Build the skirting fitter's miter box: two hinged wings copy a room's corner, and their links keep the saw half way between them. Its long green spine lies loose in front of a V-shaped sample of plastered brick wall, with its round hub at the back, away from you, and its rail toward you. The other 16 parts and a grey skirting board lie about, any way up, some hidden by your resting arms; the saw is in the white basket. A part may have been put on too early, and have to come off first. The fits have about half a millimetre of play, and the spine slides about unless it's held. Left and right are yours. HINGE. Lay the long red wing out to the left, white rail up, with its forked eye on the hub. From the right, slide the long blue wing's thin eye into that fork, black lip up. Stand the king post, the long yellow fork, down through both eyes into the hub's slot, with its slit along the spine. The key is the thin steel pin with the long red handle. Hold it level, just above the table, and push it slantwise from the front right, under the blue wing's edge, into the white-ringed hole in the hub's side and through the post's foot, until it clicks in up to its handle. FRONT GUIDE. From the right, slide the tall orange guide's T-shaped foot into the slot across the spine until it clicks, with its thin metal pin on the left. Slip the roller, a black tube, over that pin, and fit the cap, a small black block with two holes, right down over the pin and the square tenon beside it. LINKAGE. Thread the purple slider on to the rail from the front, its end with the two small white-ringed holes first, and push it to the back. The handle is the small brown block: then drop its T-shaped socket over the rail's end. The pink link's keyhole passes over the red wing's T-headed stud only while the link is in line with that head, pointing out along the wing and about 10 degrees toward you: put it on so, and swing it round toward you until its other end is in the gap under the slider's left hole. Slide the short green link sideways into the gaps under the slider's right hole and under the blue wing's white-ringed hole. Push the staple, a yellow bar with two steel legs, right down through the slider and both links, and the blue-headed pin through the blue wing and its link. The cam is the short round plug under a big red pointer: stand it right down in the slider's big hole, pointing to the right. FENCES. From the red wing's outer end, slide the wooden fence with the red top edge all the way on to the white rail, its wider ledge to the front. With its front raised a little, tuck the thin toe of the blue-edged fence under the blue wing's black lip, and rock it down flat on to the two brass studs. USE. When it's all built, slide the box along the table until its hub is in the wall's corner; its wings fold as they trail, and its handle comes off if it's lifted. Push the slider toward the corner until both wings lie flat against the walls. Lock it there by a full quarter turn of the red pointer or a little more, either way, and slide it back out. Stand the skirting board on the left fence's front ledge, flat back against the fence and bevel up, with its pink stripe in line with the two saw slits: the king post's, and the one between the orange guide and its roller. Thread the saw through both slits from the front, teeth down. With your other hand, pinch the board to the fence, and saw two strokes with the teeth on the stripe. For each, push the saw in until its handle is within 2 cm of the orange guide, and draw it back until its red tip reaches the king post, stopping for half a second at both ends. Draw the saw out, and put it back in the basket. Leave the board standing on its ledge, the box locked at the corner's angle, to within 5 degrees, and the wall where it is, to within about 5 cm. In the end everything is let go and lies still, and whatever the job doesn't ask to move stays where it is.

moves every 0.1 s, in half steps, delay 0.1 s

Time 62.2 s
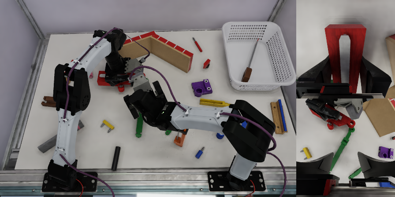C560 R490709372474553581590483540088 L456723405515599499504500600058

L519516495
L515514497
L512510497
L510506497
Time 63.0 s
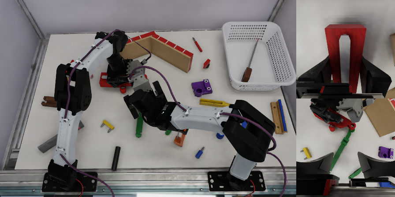C560 R490709372474553581590483540088 L458725404516599498505501600058

hold
L499496502
L502494501
L506490502
L509488502
L512484501
L512484501
L509482502
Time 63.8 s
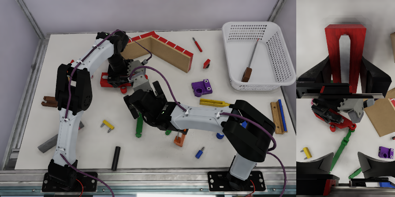C560 R490709372474553580590483540088 L459726405516599498506501600058

L503488500
L500492500
L500494500
L500496500
L498498499
L498500496
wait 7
L498498496
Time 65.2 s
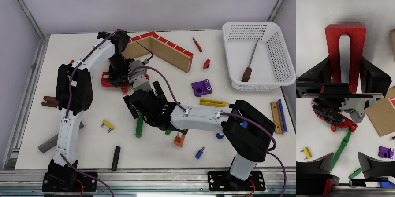C560 R490709372474554580590483540088 L460725405516599498506501600058

L498498496
L498504496
L498508496
L498512499
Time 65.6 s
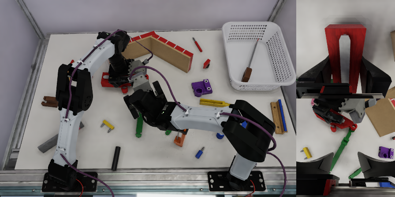C560 R490709372474554580590483540088 L460726404516599498505501600058

L500512503
L504512508
L503514510
L503510510
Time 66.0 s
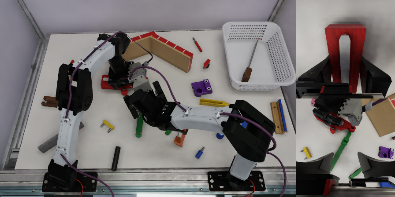C560 R490709372474554580590483540088 L459728403515599496505503600058

L503508510
L503502510
L500502510
L500502510
L501502508
L503502510
L501502508
L501502508
L501502508
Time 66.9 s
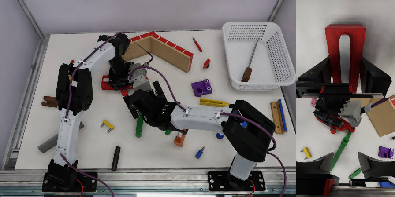C560 R490709372474554580590483540088 L460729403516599496505503600058

L501502508
L501502508
L501502508
L501502508
L501502508
L501502506
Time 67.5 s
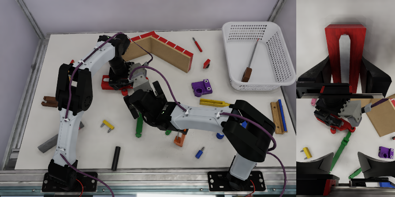C560 R490709372474554580590483540088 L460729403516599497505502600058

hold
hold
hold
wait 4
L500500497497502500530
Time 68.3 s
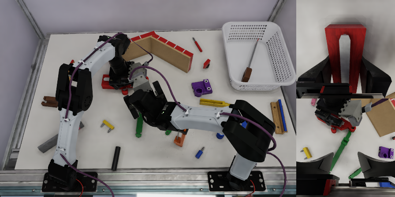C560 R490709372474554580590483540088 L460729404516599499505500600058

L500500497499502502530
L500500497499502502529
L499500494
L496500495
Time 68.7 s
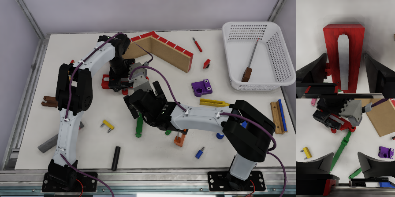C560 R490709372474554580590483540088 L460729405516599499505500600088

L496500495
L498500493
R526496512497496488493 L498498493
R553490526494494475493 L496498495
R554488524494494475494 L498498496
R568476527491490473500 L498498496
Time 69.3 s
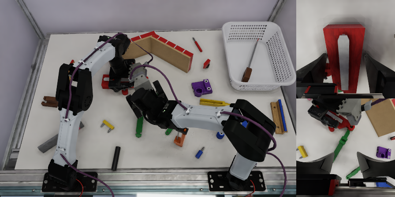C560 R493710373475556579589480542082 L460730405516599499505500600088

R566464523489486471500
R557460521490484474500
R564460522489484471500 L502490501
R571468517486480469500 L503482502
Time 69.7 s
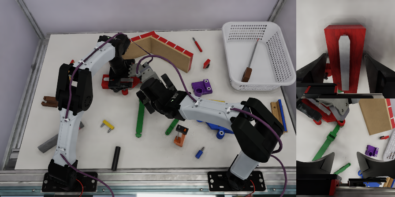C560 R506709378483565574583468546081 L460730404516599499505501600088

R567474511486480472500 L503478502
R573476511484480472500 L505470504
R575474508482478474500 L506464499
R566474506483478477500 L506464499
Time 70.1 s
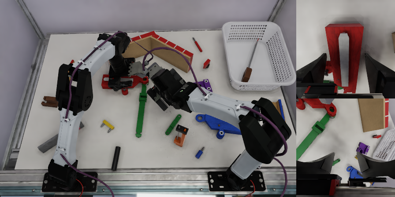C560 R518709380489573567574461554081 L460727404516599499506500600088

R571476499482476478500 L503454492
R574476496479474478500 L500448487
R569478493480476480500 L498446483
R571478489478474483500 L492430471
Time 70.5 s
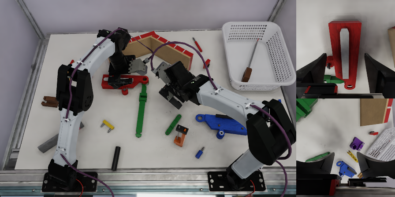C560 R531708380494581558564459564081 L461722404515599498506501600088

R571480484477472484500 L485416458
R569480483477472487500 L481402450
R568478477477472490500 L476392439505498496500
R565480472476470492500 L474398432
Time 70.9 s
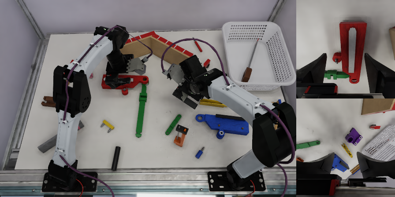C560 R544709378497588548555462574081 L459714399515599497506502600088

R563480468475468493500 L471412427
R565484462472466496500 L470424421
R565486455470464500500 L468428420
R558488454472466504500 L470434424
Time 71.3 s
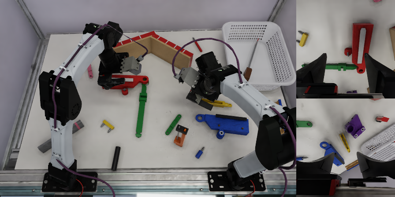C560 R554708374496593537546469583081 L456703391515599498506501600088

R553492445473464509500 L472440428
R549496437472462514500 L473446431
R539500437475464516500 L476458439
R529518429475464519500 L483472457
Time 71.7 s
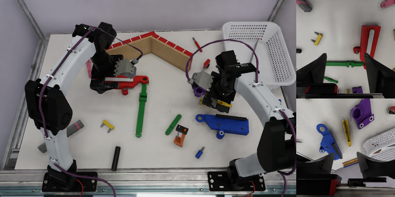C560 R566708369492597525536480591081 L452695382515599498506501600088

R518534428476466522500 L491482473
R512540429477468523500 L495492484
R504532442481474521500 L497494488
R495524454487478520500 L496494489
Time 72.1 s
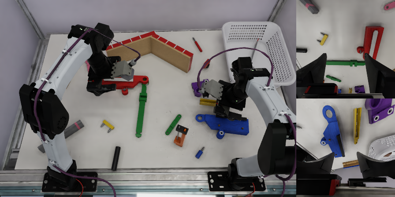C560 R573712360482597513525491596081 L450692377515599498506501600088

R489520461491482521500 L496494489
R489520461493486519500 L497494490
R488516466492488517500 L501492493
R486514472493490515500 L502492497
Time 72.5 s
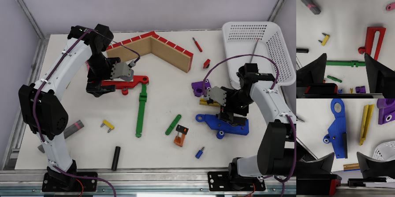C560 R575715356477597509519495598081 L450692376515599497506502600088

R487512475493492515500
R490512474493494515500
R490512474495494516500
R487508480496494515500
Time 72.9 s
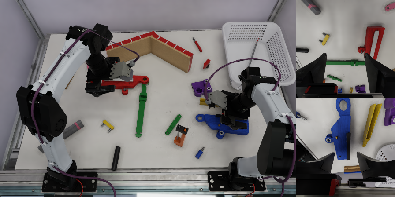C560 R575718353473596507516497599081 L450691376515599498506501600088

R485504483496496512500
R484500488497496510500
R485498491497498510500
R486498489497498510500
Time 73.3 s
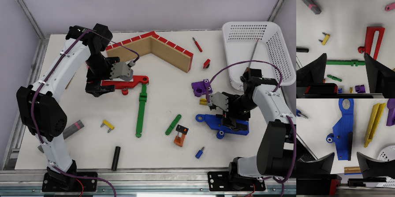C560 R575719352472596506514498599081 L450691376515599498506501600088

R486498489497500510500
R489498489495500509500
R491500488495500506500
R493500489495500504500
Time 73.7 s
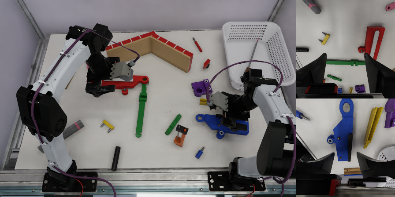C560 R574719352468595506514498599081 L450691376516599498506501600088

R496500492
R498500493
hold
hold
